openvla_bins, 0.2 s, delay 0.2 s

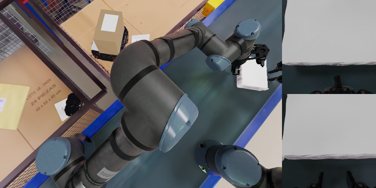R 675 -94 762, -38 20 90, 17 -95 28, 40. L 487 -127 775, 39 31 87, -17 95 -27, 0. Camera 1147, -2 -28 -96

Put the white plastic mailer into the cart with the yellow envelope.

126 128 128 128 128 128 114 130 128 128 128 128 128 0
